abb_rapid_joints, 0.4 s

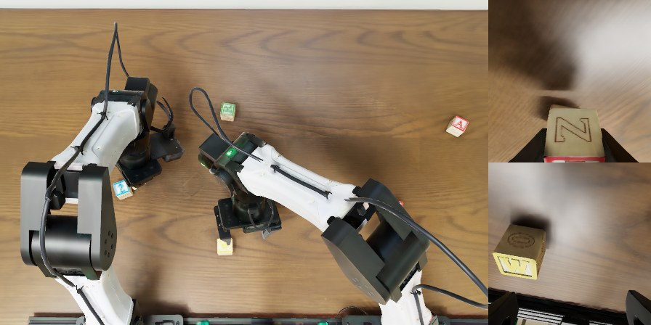R joints 49 120 85 -69 -19 34, 182 32 62, -39 4 -92, 18 -98 -12, 69. L joints -5 111 73 -62 -10 51, 305 261 53, -17 19 -97, -82 -58 3, 30. Camera 38 36 920, 33 0 -95, 0 -100 0
T_ROB_R: MoveAbsJ [48.5,119.9,85.2,-69.4,-18.8,34.2], vmax, fine, tool0;
T_ROB_R: g_MoveTo 69.2;
T_ROB_L: MoveAbsJ [-4.6,111.2,72.8,-62.0,-9.9,51.3], vmax, fine, tool0;
T_ROB_L: g_MoveTo 30.0;

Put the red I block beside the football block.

T_ROB_R: MoveAbsJ [39.7,106.7,70.4,-63.5,-16.6,10.1], vmax, fine, tool0;
T_ROB_R: g_MoveTo 70.5;
T_ROB_L: MoveAbsJ [-10.3,107.1,70.2,-64.3,-5.3,29.5], vmax, fine, tool0;
T_ROB_L: g_MoveTo 19.7;
